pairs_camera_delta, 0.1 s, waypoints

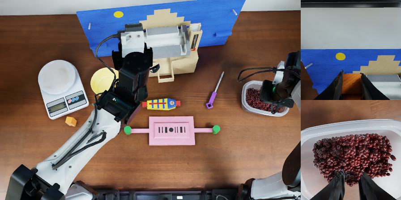R 403 -6 862, 8 16 98, 95 29 -12, 15. L -53 -177 685, -11 -86 50, 99 -11 3, 22. Camera 895, -1 -35 -94

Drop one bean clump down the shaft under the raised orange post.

R: position x=+2 y=-3 z=+29 rotation rx=+3.4 ry=+4.3 rz=+7.9 grip=-3 | L: position x=+0 y=+0 z=+0 rotation rx=-0.4 ry=-0.1 rz=-0.4 grip=-22
